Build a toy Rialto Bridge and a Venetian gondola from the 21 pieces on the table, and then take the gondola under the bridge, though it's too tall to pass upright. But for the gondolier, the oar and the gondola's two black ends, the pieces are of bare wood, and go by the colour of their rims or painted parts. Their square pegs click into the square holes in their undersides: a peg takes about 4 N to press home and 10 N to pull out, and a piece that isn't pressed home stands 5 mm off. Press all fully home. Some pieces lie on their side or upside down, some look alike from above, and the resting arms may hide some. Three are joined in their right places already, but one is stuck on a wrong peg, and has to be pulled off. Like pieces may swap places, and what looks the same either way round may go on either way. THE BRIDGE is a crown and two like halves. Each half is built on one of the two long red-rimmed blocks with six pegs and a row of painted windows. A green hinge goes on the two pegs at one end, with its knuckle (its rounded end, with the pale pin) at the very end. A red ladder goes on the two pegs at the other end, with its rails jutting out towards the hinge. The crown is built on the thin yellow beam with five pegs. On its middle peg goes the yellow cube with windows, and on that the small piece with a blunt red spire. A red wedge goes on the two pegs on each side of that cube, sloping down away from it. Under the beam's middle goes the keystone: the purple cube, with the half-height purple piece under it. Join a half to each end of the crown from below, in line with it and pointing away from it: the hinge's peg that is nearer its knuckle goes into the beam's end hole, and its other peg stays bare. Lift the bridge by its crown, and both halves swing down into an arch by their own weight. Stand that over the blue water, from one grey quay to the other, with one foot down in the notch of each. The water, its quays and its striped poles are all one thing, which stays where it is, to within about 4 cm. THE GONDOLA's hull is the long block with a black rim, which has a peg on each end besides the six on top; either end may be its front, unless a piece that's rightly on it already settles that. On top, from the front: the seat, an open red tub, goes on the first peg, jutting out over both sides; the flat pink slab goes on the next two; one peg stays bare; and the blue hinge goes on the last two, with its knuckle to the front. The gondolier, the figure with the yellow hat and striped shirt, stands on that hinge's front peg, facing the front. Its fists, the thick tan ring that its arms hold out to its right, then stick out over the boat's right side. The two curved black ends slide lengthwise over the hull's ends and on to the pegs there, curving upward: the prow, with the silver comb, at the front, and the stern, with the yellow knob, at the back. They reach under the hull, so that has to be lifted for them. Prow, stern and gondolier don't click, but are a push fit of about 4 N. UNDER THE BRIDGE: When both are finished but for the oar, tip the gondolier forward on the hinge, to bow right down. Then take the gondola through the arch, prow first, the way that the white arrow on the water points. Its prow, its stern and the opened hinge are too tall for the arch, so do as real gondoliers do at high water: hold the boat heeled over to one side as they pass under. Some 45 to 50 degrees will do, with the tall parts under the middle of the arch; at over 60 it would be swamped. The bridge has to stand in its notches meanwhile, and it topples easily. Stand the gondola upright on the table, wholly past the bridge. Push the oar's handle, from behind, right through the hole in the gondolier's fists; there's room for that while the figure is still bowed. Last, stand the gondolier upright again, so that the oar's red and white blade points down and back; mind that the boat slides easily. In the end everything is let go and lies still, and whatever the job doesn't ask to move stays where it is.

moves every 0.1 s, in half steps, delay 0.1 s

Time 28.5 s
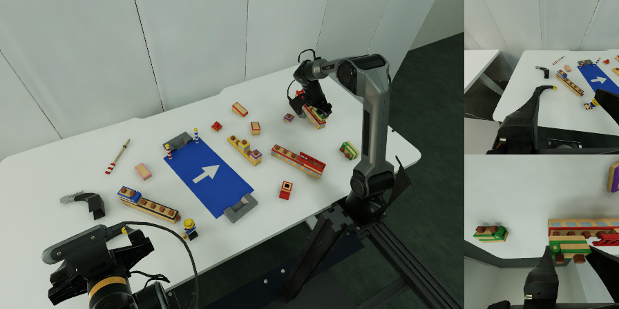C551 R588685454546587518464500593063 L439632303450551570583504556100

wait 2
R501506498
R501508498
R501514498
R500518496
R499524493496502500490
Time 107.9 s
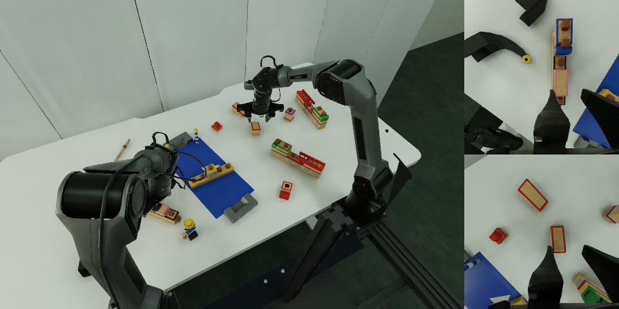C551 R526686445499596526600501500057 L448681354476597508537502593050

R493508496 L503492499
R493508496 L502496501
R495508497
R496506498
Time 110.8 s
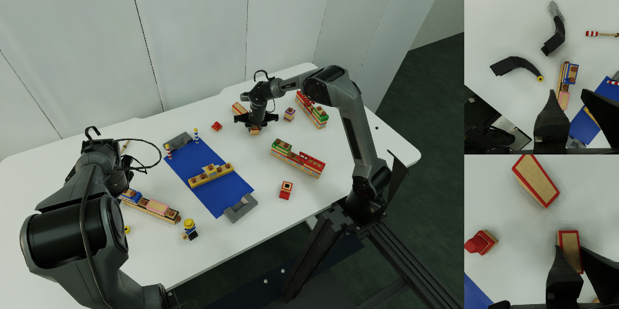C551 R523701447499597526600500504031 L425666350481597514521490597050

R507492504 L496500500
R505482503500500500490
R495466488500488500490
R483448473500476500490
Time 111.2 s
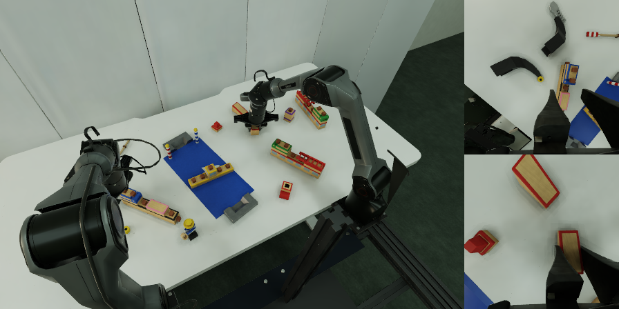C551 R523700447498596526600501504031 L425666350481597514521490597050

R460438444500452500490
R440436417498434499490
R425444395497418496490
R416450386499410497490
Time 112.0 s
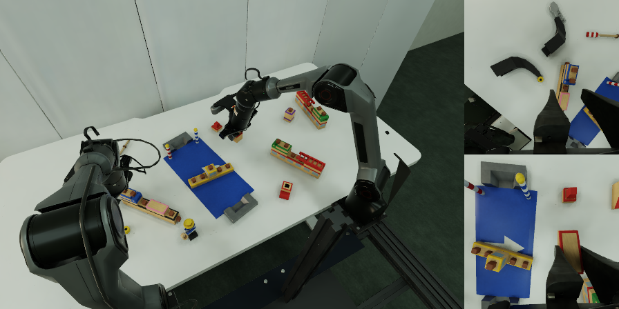C551 R501685420480596518566499576031 L425666350481597514521490597050

R410466380498402499490
R409468382500402500490
R412480381498402499490
R415488381499402497490
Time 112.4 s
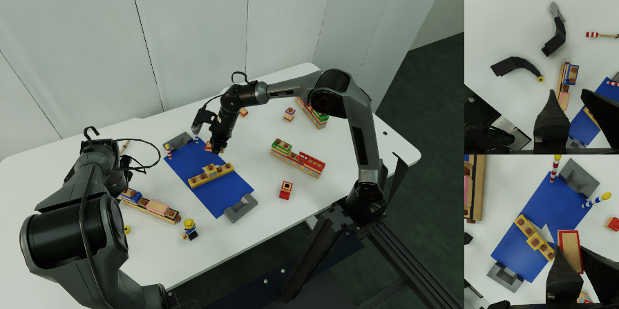C551 R486680402474596506516499599031 L425666350481597514521490597050

R424498393497412496490
R434502404496420498490
R455510432496440498490
R472514455496456498490
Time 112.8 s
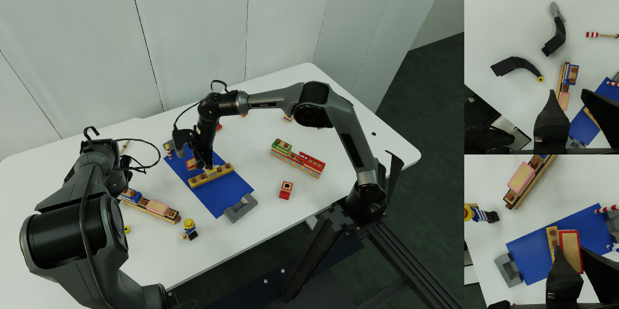C551 R473680385475597493467499595031 L425666350481597514521490597050

R489512478496476498490
R498510492496490500490
R502504496
hold
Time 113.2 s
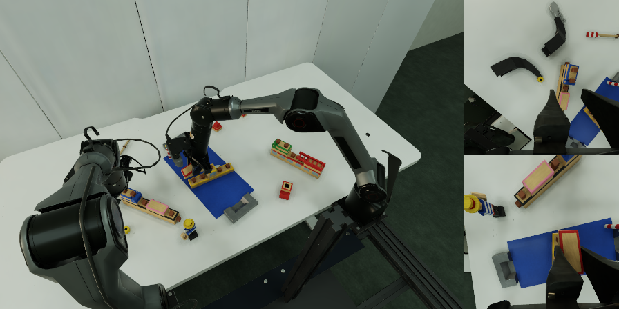C551 R470682382477597489454499589031 L425666350481597514521490597050

hold
hold
R503504499
R504512500
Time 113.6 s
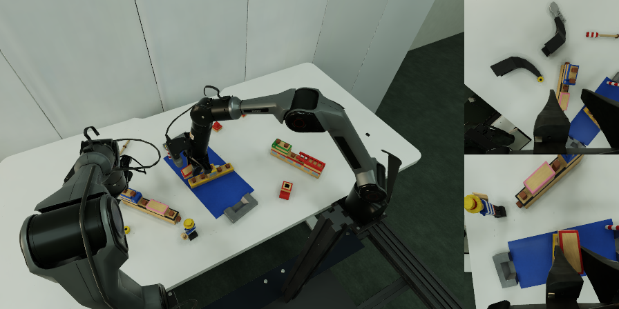C551 R470682381477597489454500589031 L425666350481597514521490597050

R504524505
R505534507
R506540510
R506542510499502502490
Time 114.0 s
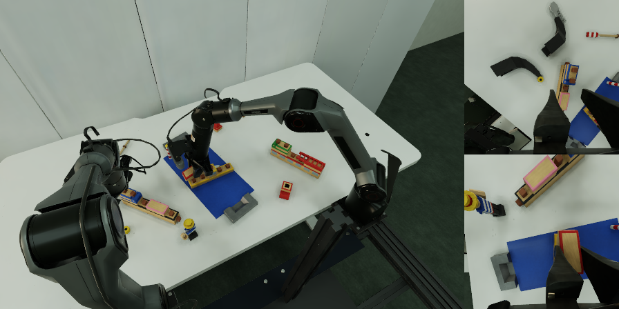C551 R471686382477597488454500589031 L425666350481597514521490597050

R504534509
R503526506498504504490
R504516505
R507510504
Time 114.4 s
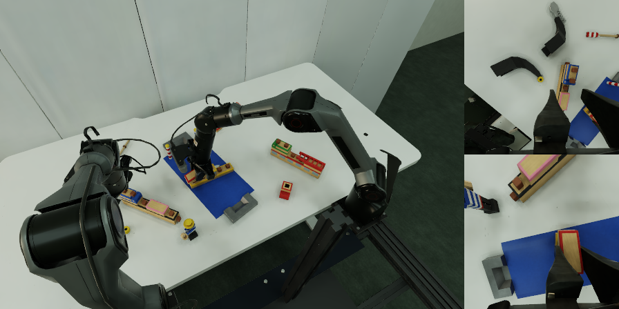C551 R472691382477596487454501589031 L425666350481597514521490597050

R509506505
R509502505
R504496505
R502494505
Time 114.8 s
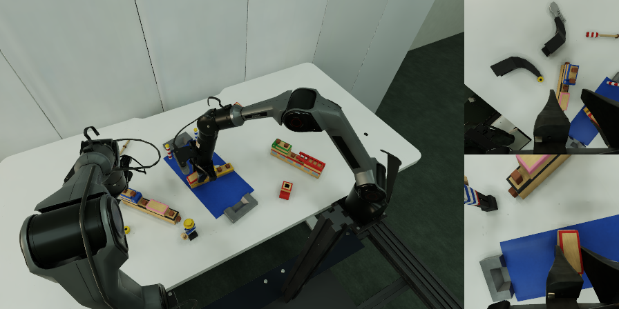C551 R473693382477596487455501589031 L425666350481597514521490597050

R502494505
R502494505
R502494505
R503494504
R501494503
R501496503
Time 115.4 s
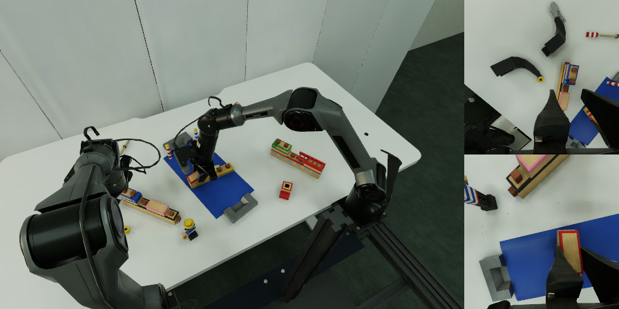C551 R474693383476596487455501589031 L425666350481597514521490597050

R499494502
R499494502
R499496502
R499496502
R499494502
R499494502
R499494502
R499496502
R499494502
R499496502
R499496502
R499496502
R499496502
R499496502
R499496502
R499496502
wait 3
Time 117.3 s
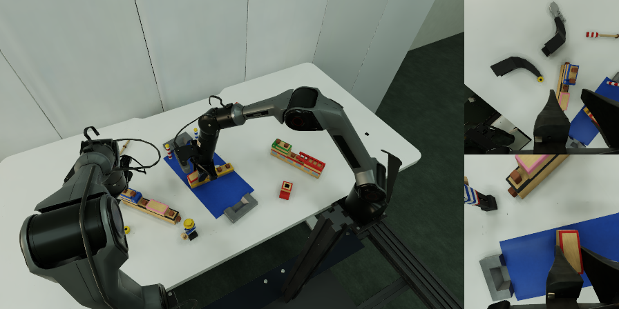C551 R473693383476596487455501589031 L425666350481597514521490597050

hold
R499500502
R498502504
hold
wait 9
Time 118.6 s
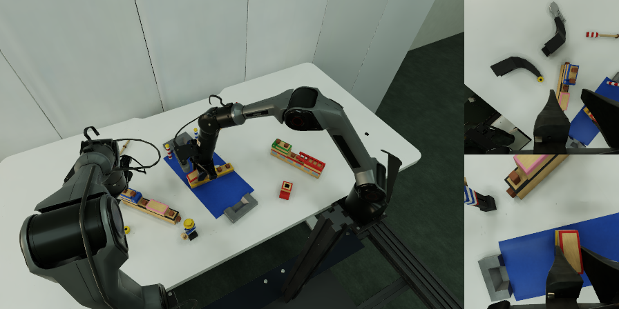C551 R473693384475596487455500590031 L425666350481597514521490597050

hold
hold
hold
R499500497
R499500493
R500500491
R500500491
R500500491
R499500493
R501500494
R502500496
R501502498
R503502499
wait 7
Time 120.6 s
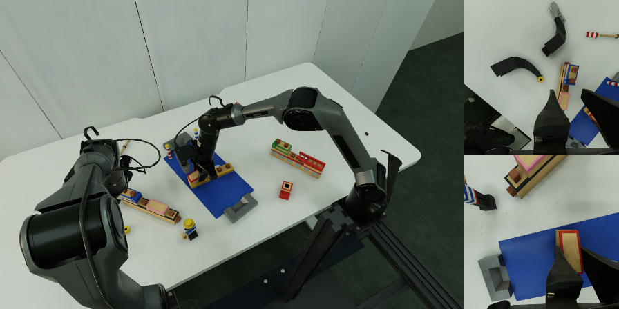C551 R474693383476596487455501589031 L425666350481597514521490597050

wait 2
R499502502
R499504502
R502510501
R507516499498498499490
R512522500497498496490
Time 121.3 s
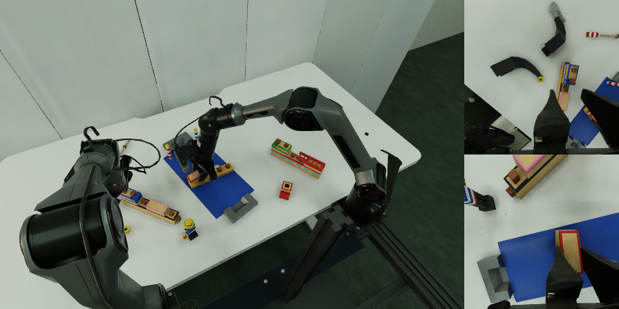C551 R473693383475596487456500590031 L425666350481597514521490597050

R516528500497498494490
R519532499498498492490
R522536501499498490490
R521536503499498490490
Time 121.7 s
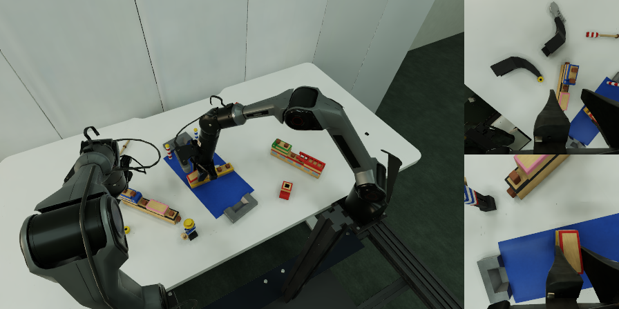C551 R473693383474596487455501589031 L425666350481597514521490597050

R522536505499500490490
R521536507499500490490
R521536512500500491490
R520536513500500491490
R522536514500500491490
R520534513500498491490
R521534512500498491490
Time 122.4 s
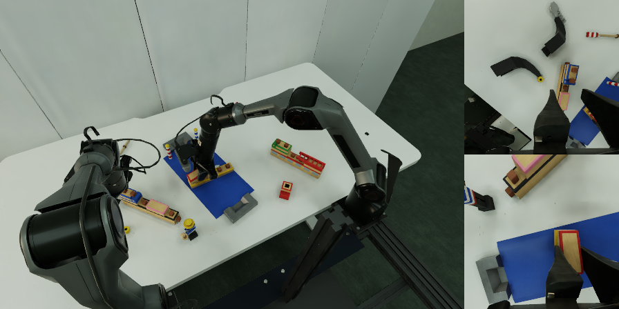C551 R473693384474596487456500590031 L425666350481597514521490597050

R525544504500498488490
R528554499498498487490
R537574491496496482490
R548590483495496477490
R563606480493494471490
R577622476491492466490
R582628474491492463490
R581616476491494463490
R580612478492494464490
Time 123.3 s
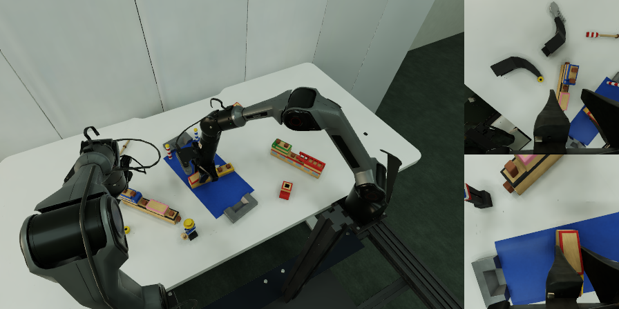C551 R474696384475596486455501589031 L425666350481597514521490597050

R579610477492494464490
R565596481493496471490
R553580483493496476490
R530552491496498486490
R506522497498500495490
R498510499500500500490
R493500501499500502490
R496502500
R496504500
R496504500
R496504500
R496504500
R496504500
R496504500
R498504499
R500504500
